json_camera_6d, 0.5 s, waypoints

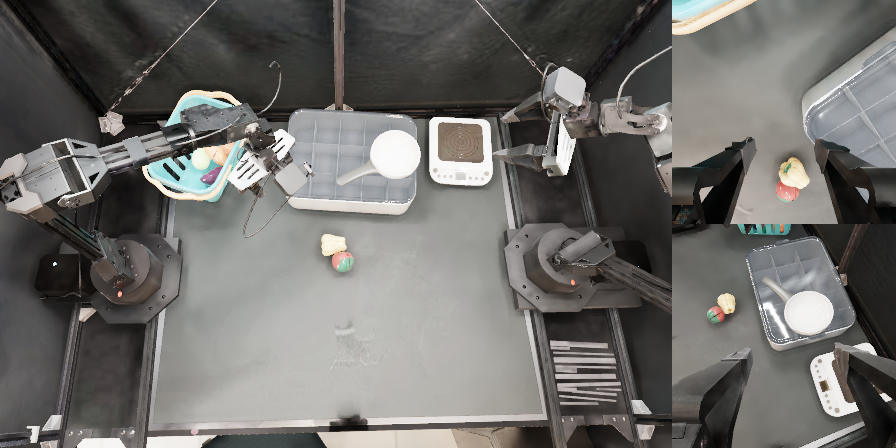R 283 -148 798, -74 -2 67, 30 -91 31, 71. L -140 -86 1007, 7 42 90, 68 -69 27, 60. Camera 1069, 0 -35 -94
{"right": {"position": [0.283, -0.148, 0.798], "rotation": [-0.601, -0.425, -0.677, 0.296, -0.905, 0.306], "gripper": 0.071}, "left": {"position": [-0.140, -0.086, 1.007], "rotation": [-0.734, -0.591, 0.336, 0.676, -0.687, 0.268], "gripper": 0.060}}

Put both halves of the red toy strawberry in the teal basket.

{"right": {"position": [0.283, -0.148, 0.798], "rotation": [-0.601, -0.426, -0.676, 0.297, -0.904, 0.306], "gripper": 0.071}, "left": {"position": [-0.091, -0.041, 1.004], "rotation": [-0.664, -0.643, 0.382, 0.743, -0.626, 0.238], "gripper": 0.061}}
